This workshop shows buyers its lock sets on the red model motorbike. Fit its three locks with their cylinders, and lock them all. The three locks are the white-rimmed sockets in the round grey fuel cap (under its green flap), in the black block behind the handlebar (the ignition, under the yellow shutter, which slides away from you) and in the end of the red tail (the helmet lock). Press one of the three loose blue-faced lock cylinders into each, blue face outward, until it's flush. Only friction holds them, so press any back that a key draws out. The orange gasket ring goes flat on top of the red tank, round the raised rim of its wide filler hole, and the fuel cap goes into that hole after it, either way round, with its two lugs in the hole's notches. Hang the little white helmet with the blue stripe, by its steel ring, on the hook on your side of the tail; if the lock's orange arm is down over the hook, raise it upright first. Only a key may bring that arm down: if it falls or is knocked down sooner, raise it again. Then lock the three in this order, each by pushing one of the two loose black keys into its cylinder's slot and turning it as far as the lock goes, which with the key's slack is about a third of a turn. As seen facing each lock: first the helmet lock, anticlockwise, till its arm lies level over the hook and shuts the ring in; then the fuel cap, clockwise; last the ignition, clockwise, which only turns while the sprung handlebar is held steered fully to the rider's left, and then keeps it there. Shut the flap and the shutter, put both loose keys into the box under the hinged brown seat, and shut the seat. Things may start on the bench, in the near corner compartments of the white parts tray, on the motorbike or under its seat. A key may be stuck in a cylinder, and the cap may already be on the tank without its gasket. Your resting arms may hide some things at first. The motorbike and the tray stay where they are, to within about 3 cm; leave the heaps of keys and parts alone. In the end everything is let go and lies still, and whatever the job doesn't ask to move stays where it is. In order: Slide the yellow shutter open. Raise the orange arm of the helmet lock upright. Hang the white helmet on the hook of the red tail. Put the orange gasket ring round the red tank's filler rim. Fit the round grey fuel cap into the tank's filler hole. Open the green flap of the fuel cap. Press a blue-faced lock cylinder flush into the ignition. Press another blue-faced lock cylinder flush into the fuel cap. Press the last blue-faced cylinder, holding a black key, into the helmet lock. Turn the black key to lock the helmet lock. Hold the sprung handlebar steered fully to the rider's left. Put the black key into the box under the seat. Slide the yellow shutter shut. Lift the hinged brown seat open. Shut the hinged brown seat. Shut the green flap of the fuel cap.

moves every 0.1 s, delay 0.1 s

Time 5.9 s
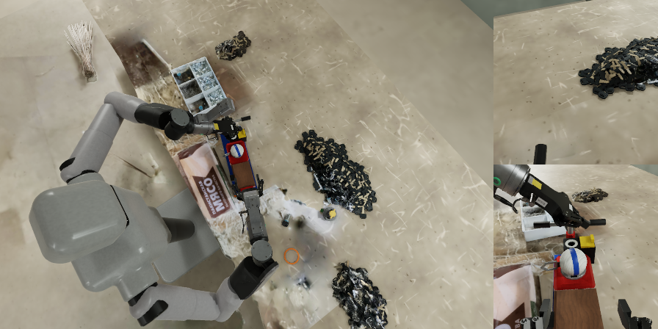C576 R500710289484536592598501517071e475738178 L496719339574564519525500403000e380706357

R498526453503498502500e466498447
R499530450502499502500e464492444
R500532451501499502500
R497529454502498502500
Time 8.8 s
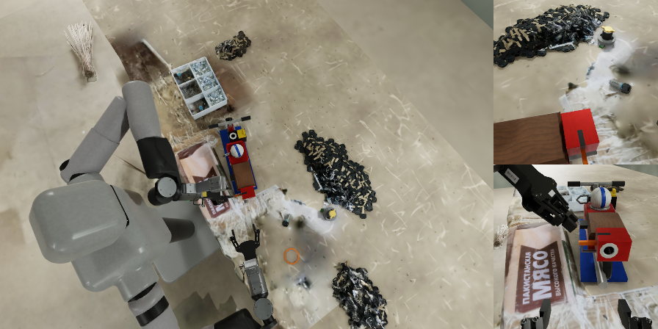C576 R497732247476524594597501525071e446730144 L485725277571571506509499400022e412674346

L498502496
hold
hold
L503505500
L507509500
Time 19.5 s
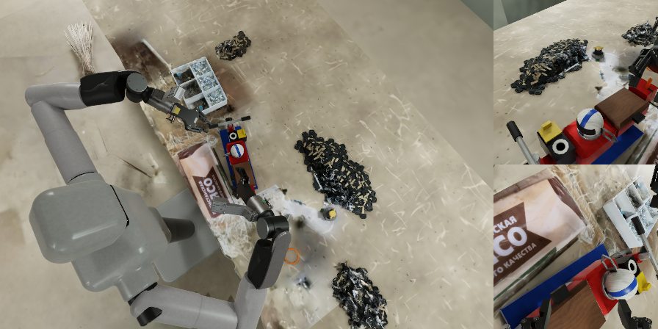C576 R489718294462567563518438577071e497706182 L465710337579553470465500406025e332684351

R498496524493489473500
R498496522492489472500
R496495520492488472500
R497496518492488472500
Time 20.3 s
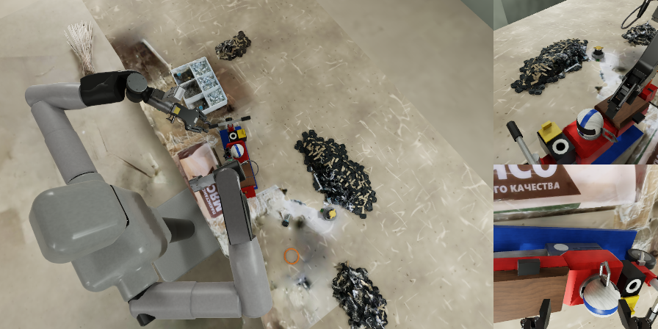C576 R488717309509592538453470583071e500670207 L465710337579553470465500406025e332684351

R496494517494487474500
R496496515494487477500e482467526
R498496511496490483500
R500496508497494487500
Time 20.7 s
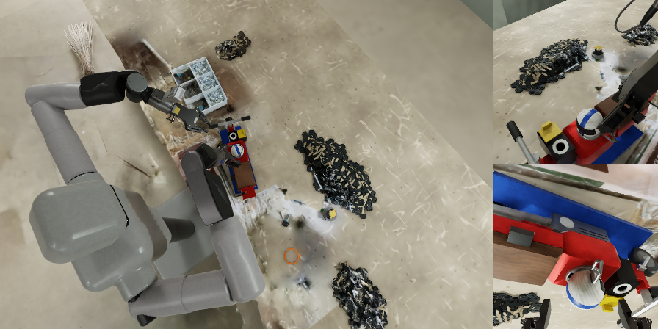C576 R486716315530589535435492575071e496659216 L465710337579553470465500406025e332684351

R499498504498497493500e491485506
R499499501e494488501
R502497500
hold
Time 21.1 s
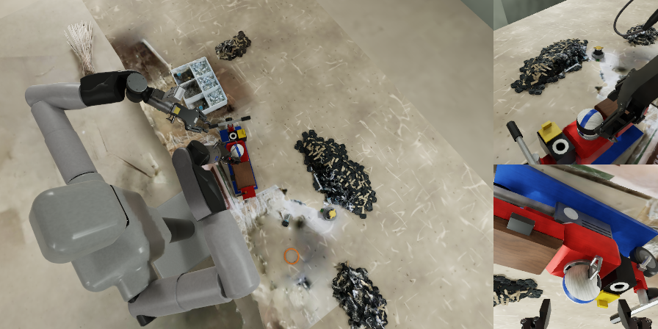C576 R486716316536587535431499573071e492654220 L465710337579553470465500406025e332684351

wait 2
R500499501500506500500
R500499503500512500500
R499499505500515499500e482481517
R499499505500517499500e476474518
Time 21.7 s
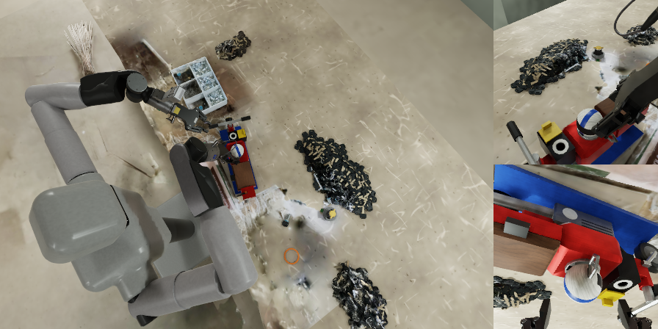C576 R486716317539587530441499580071e490652223 L465710337579553470465500406025e332684351

R501496505500518498500
R501496506500518498500
R502500506500517499500
R505502506500516498500
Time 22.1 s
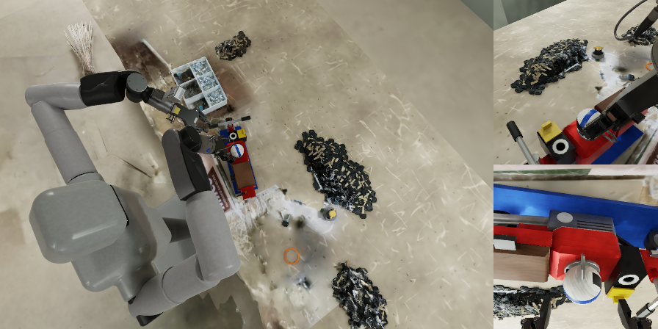C576 R486716319546587517466499594071e480644231 L465710337579553470465500406025e332684351

R511510506500511499500
R515517506500506499500
R513520504500503500500e492499507
R508520502e491496506
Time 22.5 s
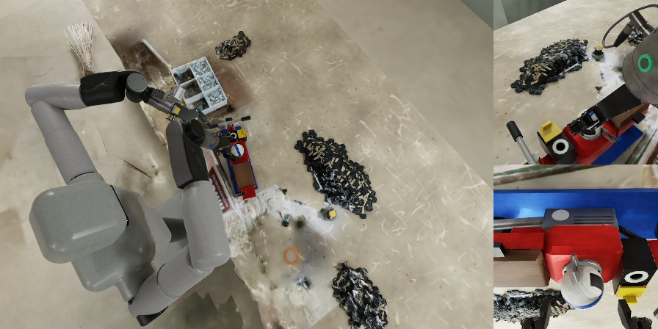C576 R490721321548587513477499597071e476644236 L465710337579553470465500406025e332684351

R509512501
R506512500
R502509500500500500460
R501504500500500500460
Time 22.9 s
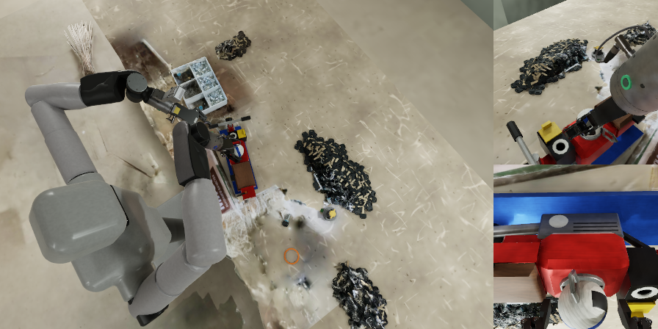C576 R492726321548587512477499597065e475643238 L465710337579553470465500406025e332684351

R500501500500500500460
R500501500500500500460
R500501500500500500460
R500501499500500500460
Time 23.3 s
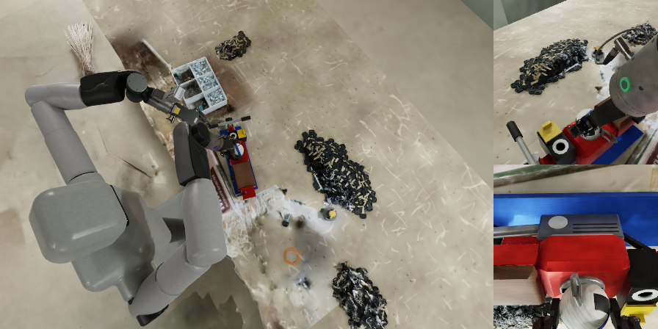C576 R492726321548587513477499597051e475643238 L465710337579553470465500406025e332684351

R500494499
R500487500e492490498
R500478501e489486497
R502472501
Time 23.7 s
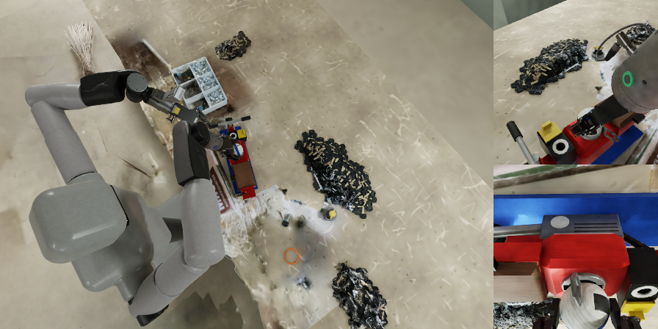C576 R492724321548587512477499597051e473642237 L465710337579553470465500406025e332684351

R502477501
R501483501
R501491500
R501496501e494495500
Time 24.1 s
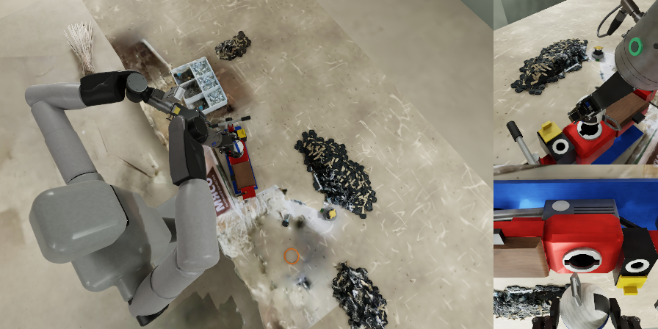C576 R492716321549587513477499597051e471638236 L465710337579553470465500406025e332684351

Re495496501
R502497500
hold
hold
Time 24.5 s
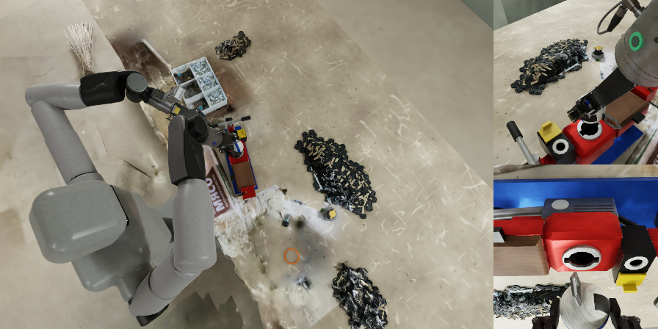C576 R492716321548587513477499597051e471637234 L465710337579553470465500406025e332684351

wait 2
R504494497503495501490
R508489494506490503490
R512482486511485506490
R514478482515480507490
R511480476517478508490
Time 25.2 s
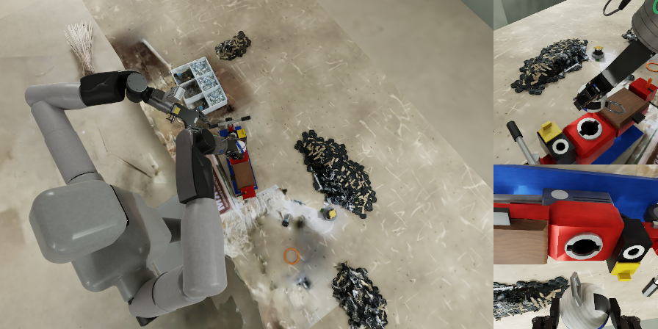C576 R495711319540586531459486590051e477636220 L465710337579553470465500406025e332684351

R506485472517477509490
R498493468517478508490
R494498466517479508490
R485508464516479508490
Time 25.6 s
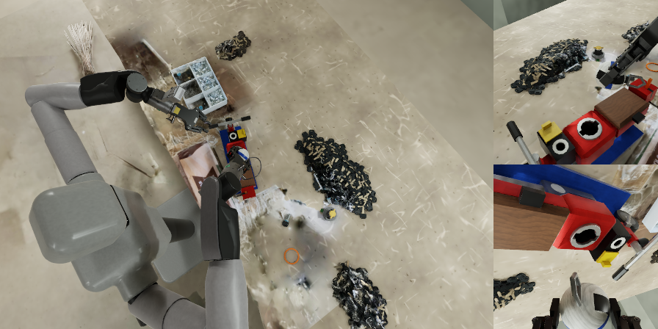C576 R495705308515577562433461564051e488643189 L465710337579553470465500406025e332684351

R483514463516482507490
R478522463514484506490
R476525464513487506490e494556448
R476528465511490505490e487554453
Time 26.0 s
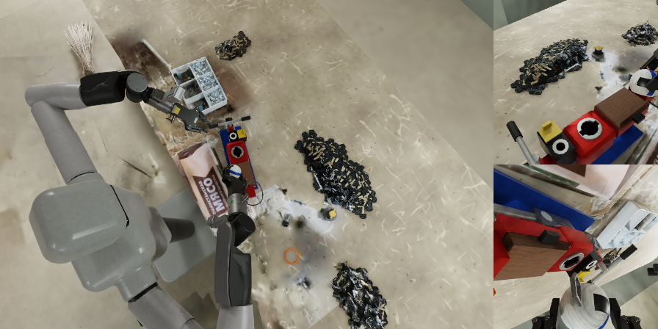C576 R487710294491561578422446533051e489662163 L465710337579553470465500406025e332684351

R478529465511492504490
R481531466510494503490
R484533466508497503490
R492532466507500502490
